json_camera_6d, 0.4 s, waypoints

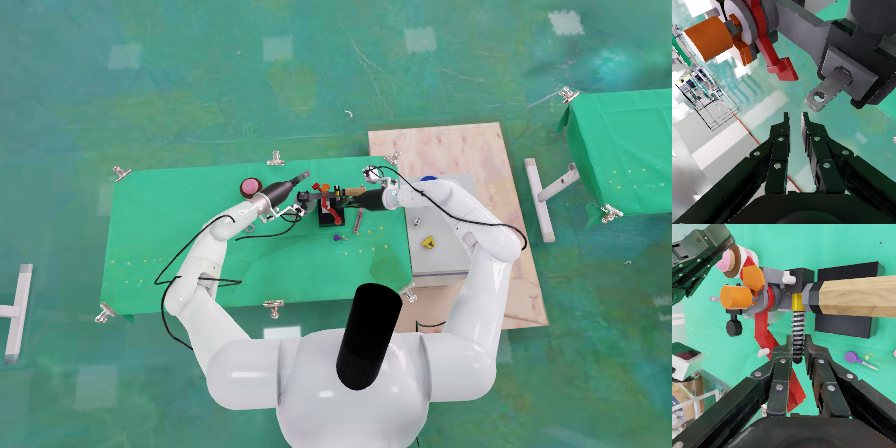R 15 -68 1282, -64 3 77, 76 14 63, 13. L -109 -176 1308, 52 -47 72, -67 30 68, 12. Camera 1415, 0 -30 -95
{"right": {"position": [0.015, -0.068, 1.282], "rotation": [0.090, -0.989, 0.117, 0.763, 0.144, 0.631], "gripper": 0.013}, "left": {"position": [-0.109, -0.176, 1.308], "rotation": [0.534, 0.831, 0.156, -0.668, 0.301, 0.680], "gripper": 0.012}}

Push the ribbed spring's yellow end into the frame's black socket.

{"right": {"position": [0.014, -0.074, 1.283], "rotation": [0.087, -0.989, 0.117, 0.762, 0.142, 0.631], "gripper": 0.000}, "left": {"position": [-0.109, -0.176, 1.308], "rotation": [0.533, 0.832, 0.156, -0.668, 0.301, 0.680], "gripper": 0.012}}
